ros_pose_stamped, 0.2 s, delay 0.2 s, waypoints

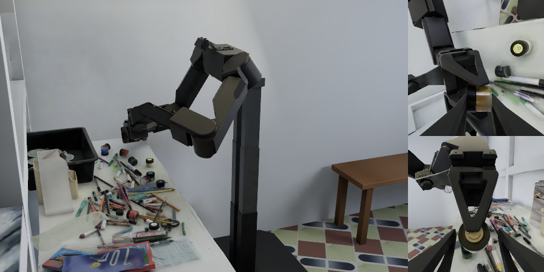R 516 52 146, 7 98 20, 100 -6 -5, 54. L 512 64 158, -8 -75 -66, 1 66 -75, 29. Base. Camera 833 1853 806, -30 -89 -34, -95 32 0
right_pose: {position: {x: 0.5155, y: 0.0517, z: 0.1459}, orientation: {x: -0.475, y: -0.420, z: -0.550, w: 0.544}}
right_gripper: {position: 0.0543}
left_pose: {position: {x: 0.5119, y: 0.0641, z: 0.1580}, orientation: {x: -0.020, y: -0.911, z: 0.410, w: 0.034}}
left_gripper: {position: 0.0289}
base: {forward: 0.0000, left: 0.0000, turn_left: 0.000}

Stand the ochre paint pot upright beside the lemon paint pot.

right_pose: {position: {x: 0.5130, y: 0.0505, z: 0.1479}, orientation: {x: -0.477, y: -0.418, z: -0.547, w: 0.546}}
right_gripper: {position: 0.0232}
left_gripper: {position: 0.0185}
base: {forward: -0.0002, left: 0.0006, turn_left: 0.000}
